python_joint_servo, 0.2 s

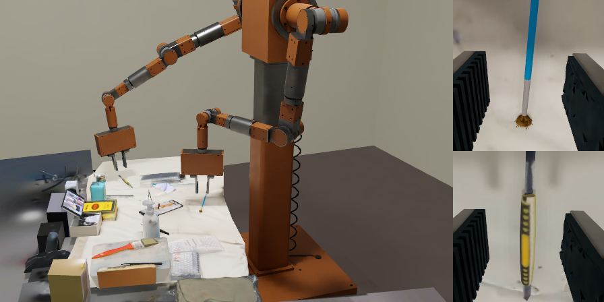R joints 158 -90 -100 9 11 65 74, 572 -289 71, -9 0 -100, -96 -25 9, 32. L joints -90 -103 145 -82 5 90 54, 303 48 68, 0 -7 -100, -94 33 -2, 32. Torso joints 232. Base. Camera 773 1802 887, -29 -89 -34, -95 31 0
right.servo_j([2.763, -1.570, -1.748, 0.161, 0.191, 1.128, 1.287])
right.gripper.move(0.032)
left.servo_j([-1.578, -1.794, 2.534, -1.439, 0.080, 1.570, 0.942])
left.gripper.move(0.032)
torso.move(0.232)
base.move(0.000, 0.000, 0.000)

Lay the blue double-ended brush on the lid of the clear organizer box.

right.servo_j([2.764, -1.572, -1.758, 0.158, 0.201, 1.131, 1.287])
left.servo_j([-1.581, -1.798, 2.535, -1.430, 0.070, 1.574, 0.952])
torso.move(0.229)
